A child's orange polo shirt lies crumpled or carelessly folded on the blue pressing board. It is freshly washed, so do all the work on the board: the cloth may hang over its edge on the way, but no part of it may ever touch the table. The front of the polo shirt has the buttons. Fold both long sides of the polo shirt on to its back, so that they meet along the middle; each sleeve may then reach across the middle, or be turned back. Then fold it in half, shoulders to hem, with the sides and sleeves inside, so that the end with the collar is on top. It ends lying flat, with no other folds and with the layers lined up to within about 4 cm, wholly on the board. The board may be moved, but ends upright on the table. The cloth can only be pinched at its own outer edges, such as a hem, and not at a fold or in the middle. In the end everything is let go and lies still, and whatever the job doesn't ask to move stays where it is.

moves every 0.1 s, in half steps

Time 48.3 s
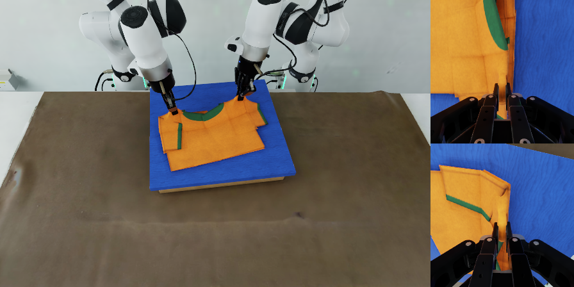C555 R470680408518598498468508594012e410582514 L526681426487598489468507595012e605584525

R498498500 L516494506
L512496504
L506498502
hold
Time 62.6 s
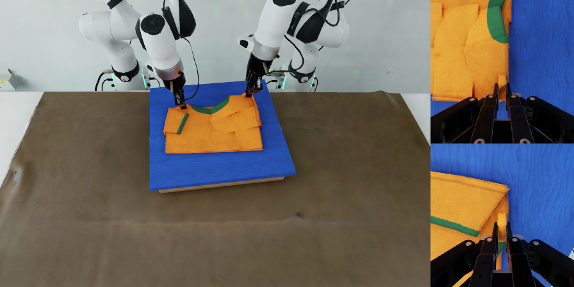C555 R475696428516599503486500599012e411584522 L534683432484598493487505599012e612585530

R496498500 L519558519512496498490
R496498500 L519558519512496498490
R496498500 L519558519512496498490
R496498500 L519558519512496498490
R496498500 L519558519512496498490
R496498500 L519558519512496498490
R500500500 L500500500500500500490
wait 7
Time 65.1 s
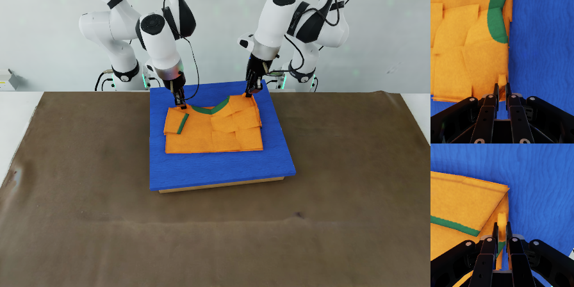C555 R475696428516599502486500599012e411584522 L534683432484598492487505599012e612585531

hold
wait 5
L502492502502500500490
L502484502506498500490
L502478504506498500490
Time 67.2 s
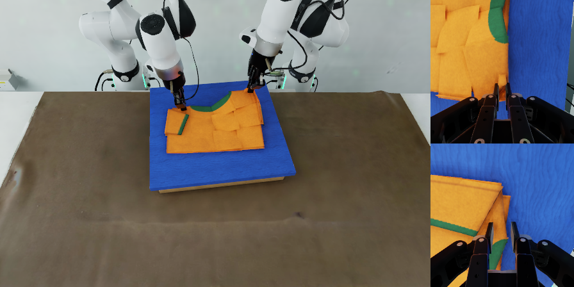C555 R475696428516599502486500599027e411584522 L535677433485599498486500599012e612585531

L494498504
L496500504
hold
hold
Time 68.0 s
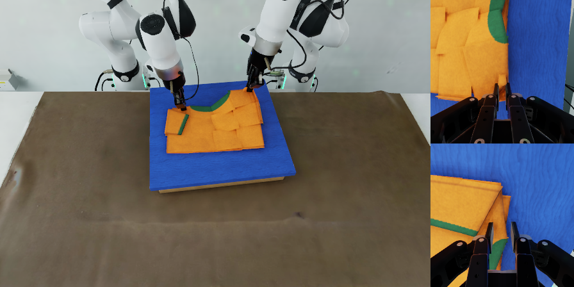C555 R475696428516599502486500599027e411584522 L534677433484599498486500599012e612585530

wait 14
R502496500
R502494500
R502494500
R502494502
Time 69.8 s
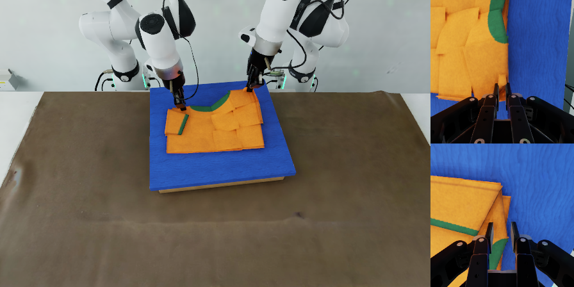C555 R475695428516599502486500599027e411584523 L534677433484599498486500599012e612585530

R502496502
hold
hold
hold
hold
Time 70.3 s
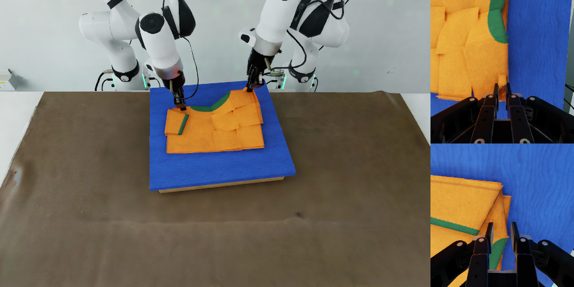C555 R475695428516599502486501599027e411584523 L534677433484599498486500599012e612585530

hold
hold
hold
R502498500502500500473
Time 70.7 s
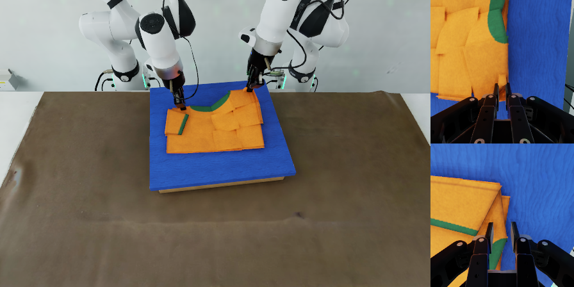C555 R474695428516599502486500599027e411584523 L534677433484599498486500599012e612585530

R502498500500500500473
R502498498500500500473
R502498498500500500488
R502498500500500500488
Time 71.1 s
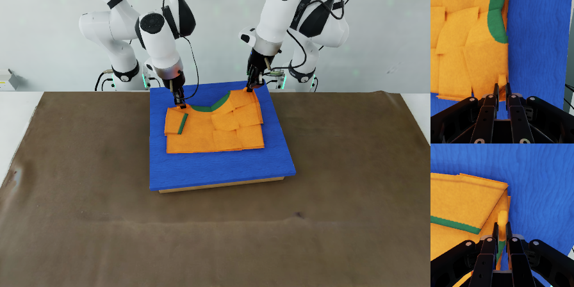C555 R475695428516599502486500599012e411584523 L534677433484599498486500599012e612585530

R502500500500500500488
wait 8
R500486494 L504498498
R500470490496500500490 L508494496496500500490
R501442480492500500490 L512486490492500500490
R499420472488500500490 L518478487488500500490
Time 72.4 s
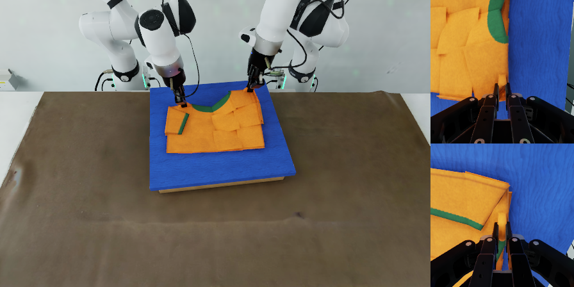C555 R476691427517598501486502599011e411584524 L535676432485599496486502599012e612585531

R495416472486500500490 L520474487488498500490
R493416466484500502490 L523468477484498500490
R493418458482502501490 L523464467482498497490
R493426456482502501490 L521464463482498497490
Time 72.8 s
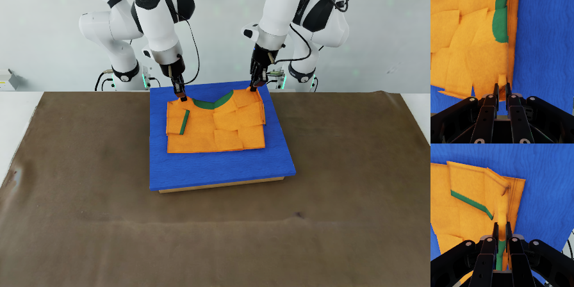C555 R477678422519598493485510598011e410585529 L537672429486598489487509599012e613586533

R491432454482502501490 L517466460484498498490
R489442456484504502490 L513466462484498498490
R489450458488504502490 L509468464486498500490
R489460462490504502490 L507470466488498500490
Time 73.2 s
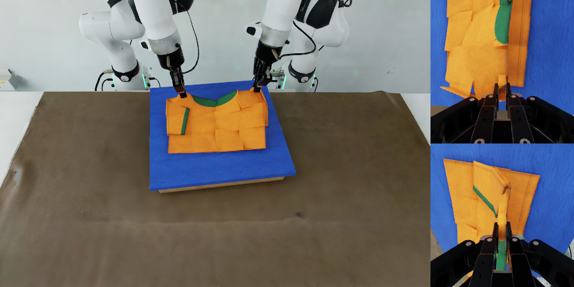C555 R478669416520597485485518597011e410586531 L539668424486597481487517598012e614587535

R489466468490504504490 L505472470490498498490
R489476474492504504490 L505476476492498498490
R489482478494504504490 L503478480494498498490
R489484480494504504490 L501480482494498498490
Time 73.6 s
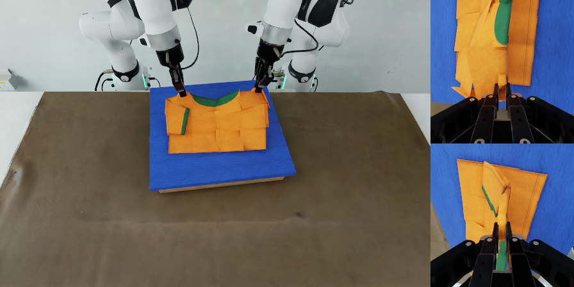C555 R478665414520596482485521597011e410586530 L540666421487597478487520597012e614587535

R489484480494504502490 L501480482494498498490
R489482478494504502490 L501480480494498498490
R489482478494504502490 L503480480494498498490
R487484480494504504490 L503482482
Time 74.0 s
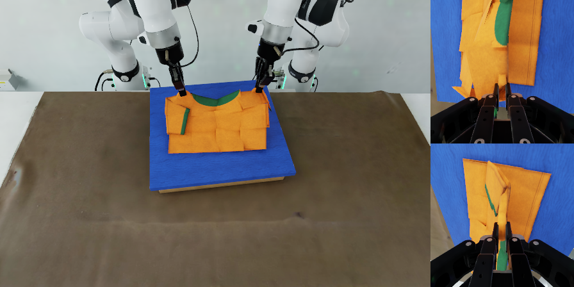C555 R478662412521596481485523596011e410586530 L540665420487596476487522597012e613587535

R487490482496504504490 L500486486
R486496486496504504490 L500488488
R486498488 L500488490
R486500490 L500490490
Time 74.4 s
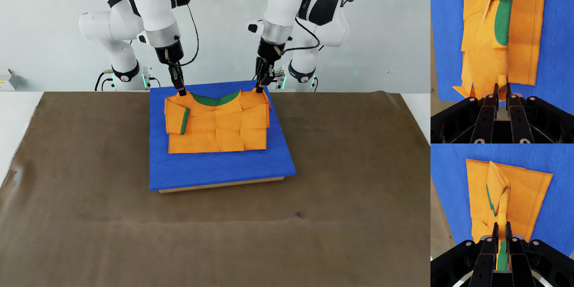C555 R478661411521596480485524596011e410586530 L540665419487596475487523596012e613587535

R486500490 L500490490
R490500492 L500492492
R494500494 L500494494
hold
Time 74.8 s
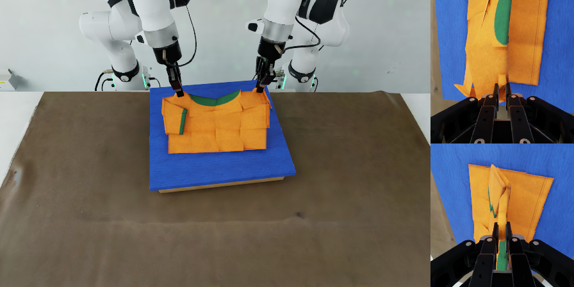C555 R476661410519596479486524596011e411586530 L540663418488596474486524596012e612587536

hold
hold
L498504502
hold
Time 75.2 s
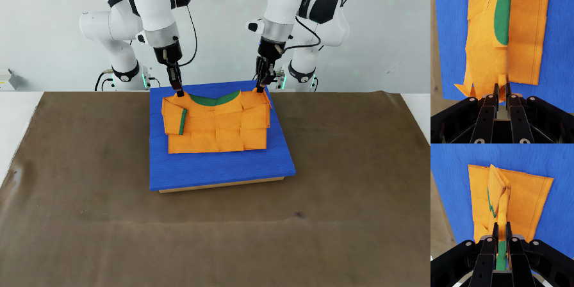C555 R476661410519596478487524596011e411586531 L540663418488596474486524596012e612587536

hold
hold
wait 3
R502484490496498498490 L500486490496500500490
R503468480492498498490 L501468482492500500490
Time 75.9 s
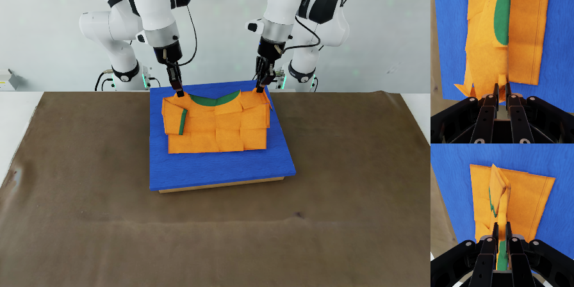C555 R477660409519595477487526596011e411586531 L540663418488596474486524596012e612587536

R505430460484498498490 L505430460484500500490
R506398444478498497490 L510400442476500497490
R508376432472500495490 L512380430470500497490
R508366426470500495490 L514370428468498497490
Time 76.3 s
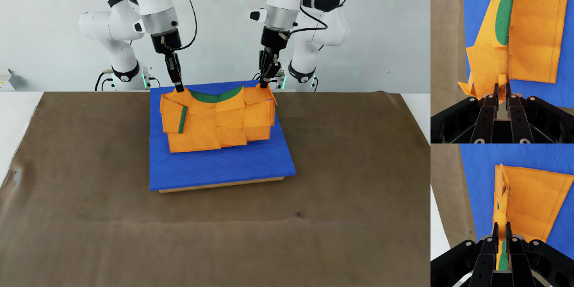C555 R478646401521591465487538592011e412586531 L541648409489592463487536592012e611587536

R506366424472500495490 L514368430470498495490
R506366424476498495490 L512366430472500495490
R508368424478498495490 L512366428476500495490
R510368420482498495490 L512366426478500497490
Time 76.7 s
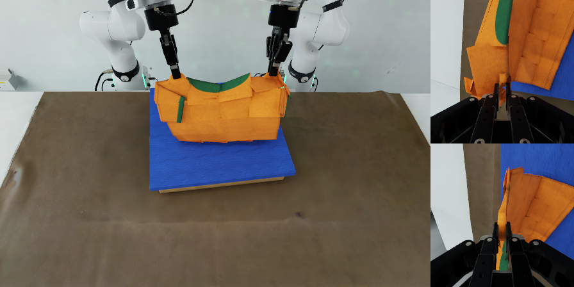C555 R478624391522584451489552585011e413586530 L543628399491585449486550586012e609586535

R513372416484498496490 L512368422480502497490
R517376410486496496490 L512368420480502495490
R517378406488496496490 L512368420482504493490
R517378406490496496490 L512366418482506493490
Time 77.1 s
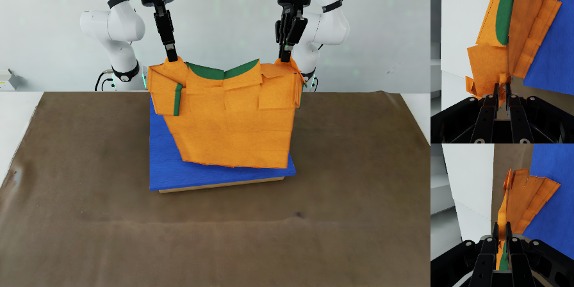C555 R479603381523577440489563577011e414585524 L545607388493579440486559579012e607585529

R517390402492498494490 L513376414482506493490
R517400398492498494490 L513386410482506495490
R517436390494498494490 L513422404484506496490
R519466385496498494490 L513452398486506496490
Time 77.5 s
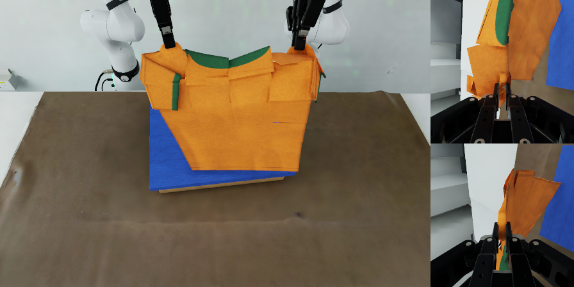C555 R480587369523572434489569571011e414583512 L548592376494574433486566574012e604584521

R517490400500498494490 L509476416490506496490
R519498399500496494490 L509484414490506496490
R517500400498496494490 L508486418490506496490
R515502416498498494490 L506484434492506498490
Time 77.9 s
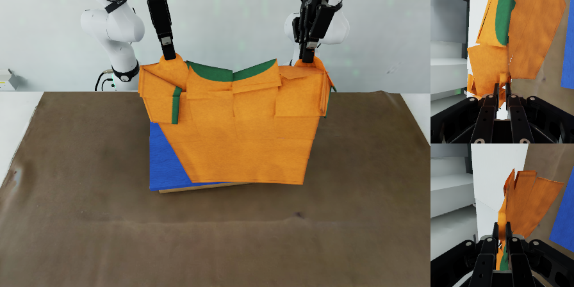C555 R482586358523570432489571569011e413583500 L549591364495572431487568572012e602583512

R514504420500498494490 L506484440494506498490
R514506428502498494490 L506482446494506498490
R514506434504498494490 L505482450494506498490
R512508438504498494490 L505484454494506496490
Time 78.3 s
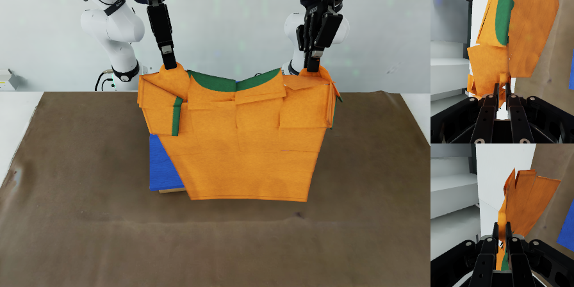C555 R483585351523568431489573568011e412584492 L550591358495572430487569571012e601584506

R510510444506498494490 L503484458494506496490
R509514450506498496490 L503486464496506498490
R509516458508498496490 L501486470496506498490
R511518462508498496490 L503486472496506498490
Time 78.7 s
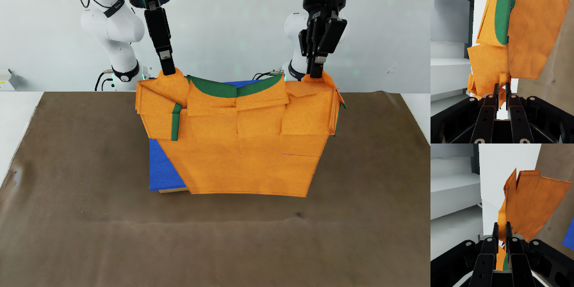C555 R483583346524567430490573567011e411585487 L551590353495571430486569571012e601584502

R513520464508498496490 L503486474496506498490
R513522468508498498490 L503488478496506496490
R511522470508498498490 L503488482496506496490
R511524472508498498490 L502488484496506496490
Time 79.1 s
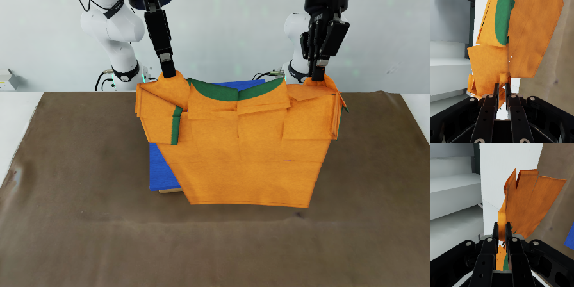C555 R484583344524567430490573567011e411585484 L551590351495571430486569571012e600584500

R511524476508498496490 L502488488496506496490
R509524478508498498490 L502490490496506496490
R509526480508498498490 L502490492498506496490
R509526482508498498490 L502490494498506496490
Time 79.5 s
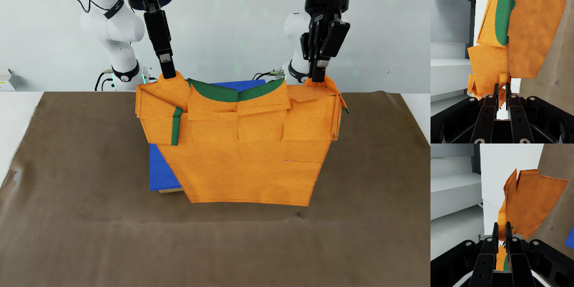C555 R484583343524567430490573567011e411586482 L551590350495571430487569571012e600585499

R509526482508498498490 L502490494498506496490
R509522482508498498490 L502492496498506498490
R506514486 L502494496
R502506492 L500496498
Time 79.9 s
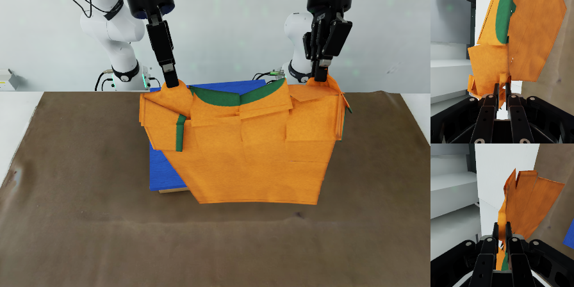C555 R485586341526570433490571570011e411587479 L552589350495571429489570571012e600585499

L496498500
R498496504 L494498500
R498496506 L494500500
R496498506 L494500500
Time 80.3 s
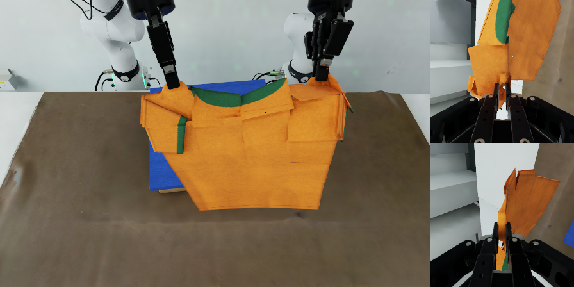C555 R485586340526570433490571570011e411587477 L552589349495570429490570570012e600585499

R496500504 L494502500
R494502504 L494502502
R494502504 L496502502
R496502504
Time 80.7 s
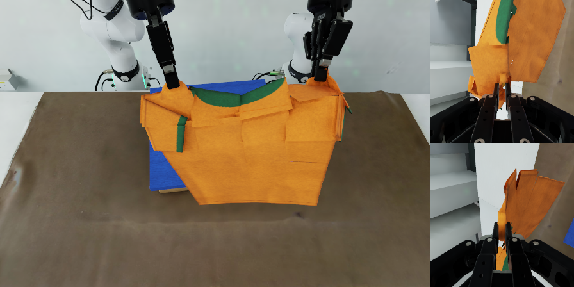C555 R485586340526570433490571570011e411587477 L551589349494570429489570570012e600585499

R496502504
R496502506
R496502506
R498502506
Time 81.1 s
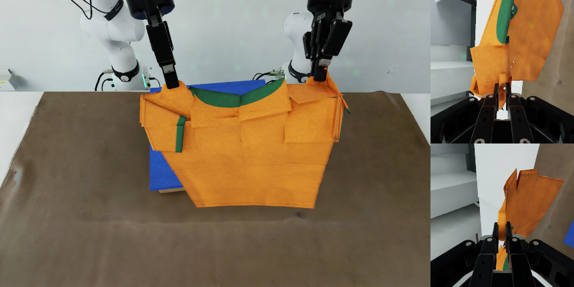C555 R485586340526570433490571570011e411587478 L551589349494570429489570571012e600585499

R498502504
hold
hold
hold
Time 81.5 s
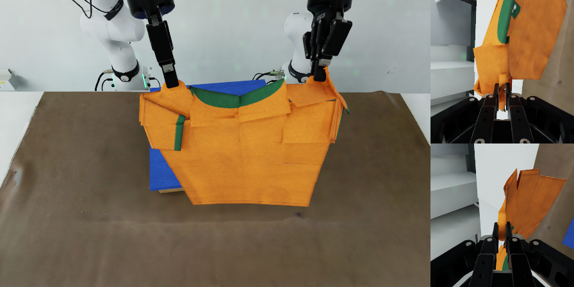C555 R485586341525570433490571570011e411587479 L551589349494570429489570571012e600585499

hold
hold
hold
hold
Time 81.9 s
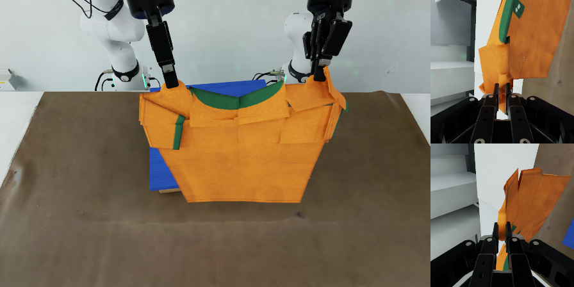C555 R485586341525570433490570570011e411587479 L551589349494570429489570571012e600585499

hold
hold
hold
hold
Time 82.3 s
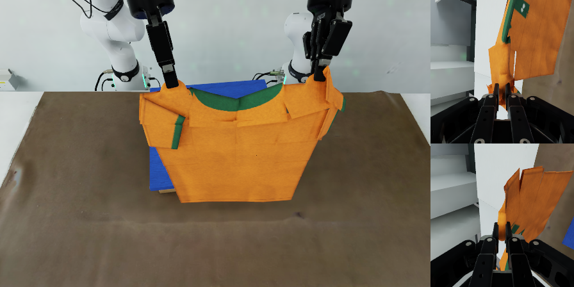C555 R485586341525570433490570570011e411587479 L551589349494570429489570571012e600585499

hold
hold
hold
hold
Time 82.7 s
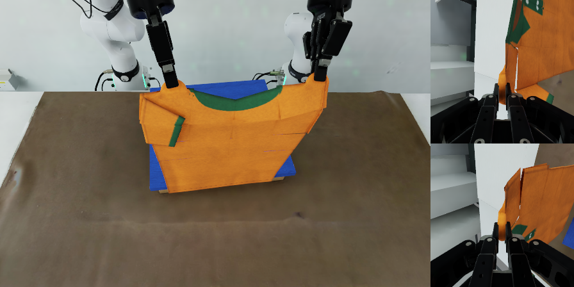C555 R485586341525570433490571570011e411587479 L551589349494570429489570571012e600585499

hold
hold
hold
hold
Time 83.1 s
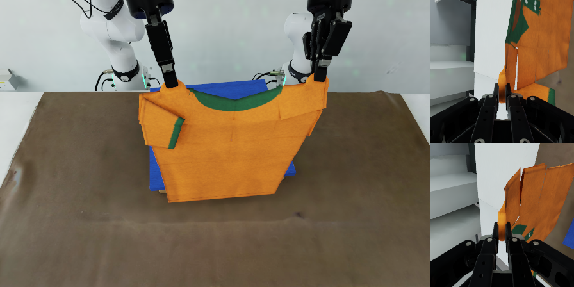C555 R485586341525570433490571570011e411587479 L551589349494570429489570571012e600585499

hold
hold
hold
hold
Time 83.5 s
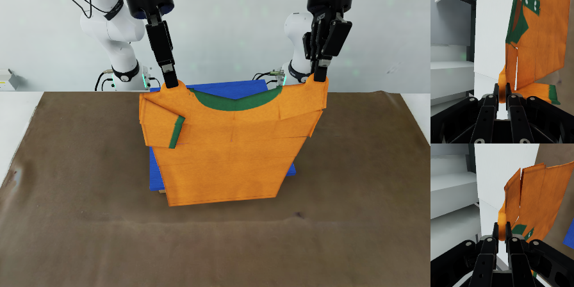C555 R485586341525570433490571570011e411587479 L551589349494570429489570571012e600585499

hold
hold
hold
hold
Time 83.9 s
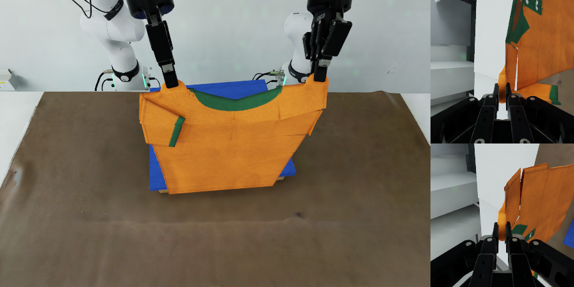C555 R485586341525570433490571570011e411587479 L551589349494570429489570571012e600585499

hold
hold
hold
hold
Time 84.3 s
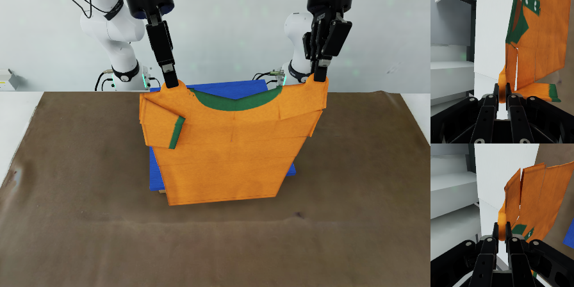C555 R485586341525570433490571570011e411587479 L551589349494570429489570571012e600585499

hold
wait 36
R498510502 L498510502
R498520504 L498520504
R492538514 L494538512
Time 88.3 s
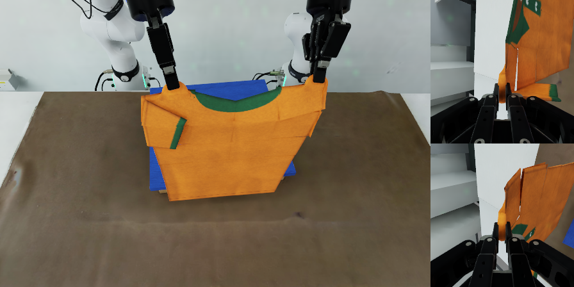C555 R485587340527570433490571570011e411587479 L551590349494570429490570571012e600585500

R485552524 L489552522
R475546549 L487544546
R466532575498504506490 L482532567
R457516595498506506490 L479516585
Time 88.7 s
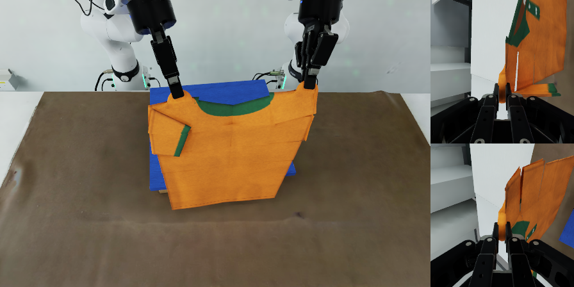C555 R486594343531570435490570570011e411585485 L548597354493571430490570571012e601584504

R449508607498508508490 L479508595
R445506608498510508490 L481506597
R443506606496510506490 L483508596
R447514600498510506490 L483516590502496498490
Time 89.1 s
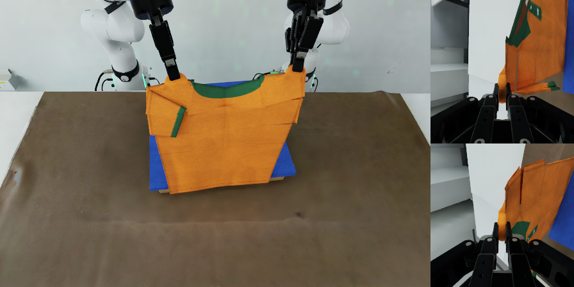C555 R483595356529570435489570571011e413583500 L545597367493571429490570571012e603583515

R449522599502508506490 L483526586
R455532595506506504490 L485536584508496500490
R457536595508504504490 L485542584510496500490
R459542595510504504490 L485546584514496500490
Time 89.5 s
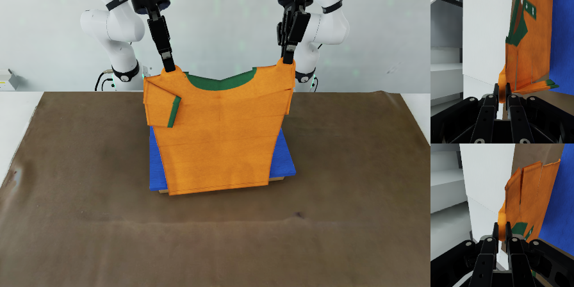C555 R479600367527572436489568572011e414583513 L542602378493573432490568573012e605584523

R459544597512504502490 L486548582514496502490
R461548595514504502490 L486550580516496502490
R461550593516504502490 L486554578516498502490
R463554593518504505490 L486558576518498503490
